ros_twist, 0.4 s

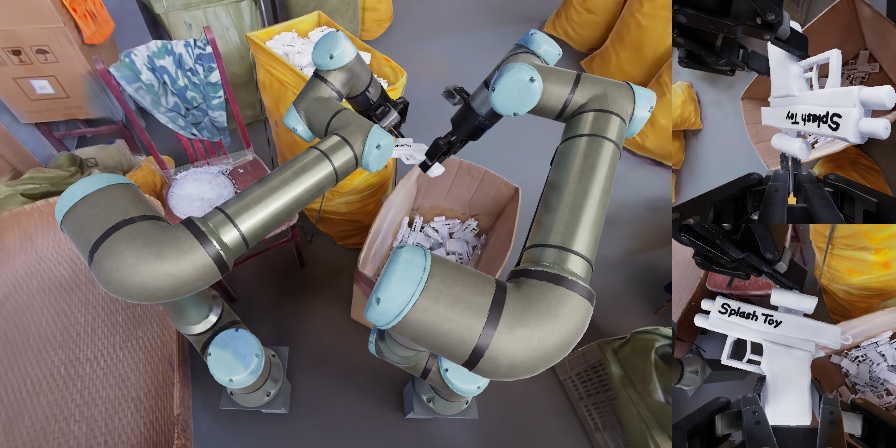R 411 -187 805, -4 44 -90, 65 -68 -36, 47. L 500 -112 818, 23 -51 -83, -43 71 -56, 5. Camera -189 7 1419, 57 3 -82, 4 -100 -2

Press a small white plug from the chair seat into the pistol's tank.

right_twist: {linear: {x: 0.000, y: 0.000, z: 0.000}, angular: {x: 0.00, y: 0.00, z: 0.00}}
right_gripper: {position: 0.007}
left_twist: {linear: {x: 0.006, y: 0.006, z: 0.006}, angular: {x: 0.00, y: 0.00, z: 0.00}}
left_gripper: {position: 0.024}
